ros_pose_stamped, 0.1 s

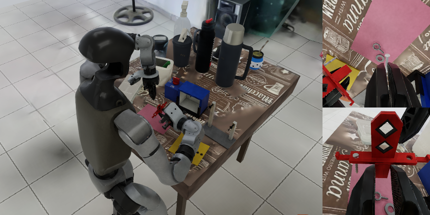R 210 7 96, -10 98 -18, 94 15 30, 14. L 229 90 106, -7 -26 -96, 68 69 -24, 2. Camera -240 -574 864, 43 56 -71, 79 -61 0
right_pose: {position: {x: 0.2095, y: 0.0073, z: 0.0956}, orientation: {x: -0.422, y: -0.642, z: -0.497, w: 0.404}}
right_gripper: {position: 0.0138}
left_pose: {position: {x: 0.2293, y: 0.0903, z: 0.1055}, orientation: {x: 0.367, y: 0.920, z: -0.135, w: 0.015}}
left_gripper: {position: 0.0016}

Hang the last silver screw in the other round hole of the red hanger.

right_pose: {position: {x: 0.2097, y: 0.0071, z: 0.0954}, orientation: {x: -0.422, y: -0.642, z: -0.496, w: 0.404}}
right_gripper: {position: 0.0000}
left_pose: {position: {x: 0.2247, y: 0.0764, z: 0.1264}, orientation: {x: 0.294, y: 0.934, z: -0.200, w: -0.036}}
left_gripper: {position: 0.0000}
